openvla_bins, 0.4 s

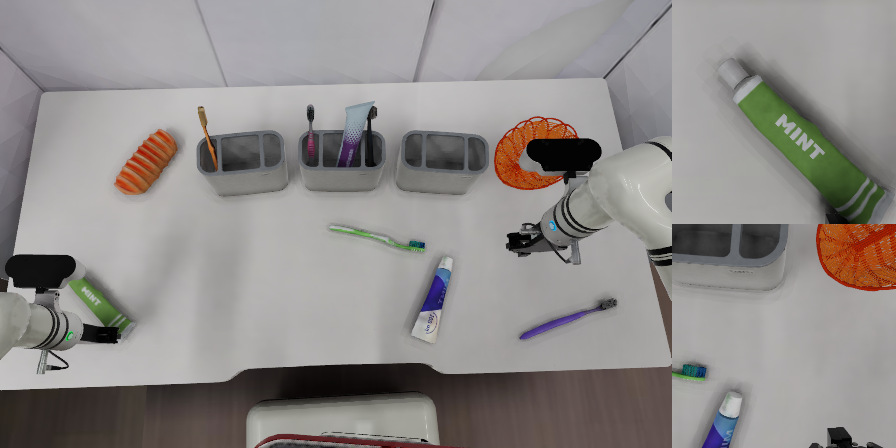R 310 44 790, -1 30 96, 100 -2 2, 0. L -405 201 841, -1 30 95, 100 -1 1, 0. Camera 877, 1 -30 -95

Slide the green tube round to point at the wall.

128 128 128 128 128 128 0 154 101 136 128 127 128 0
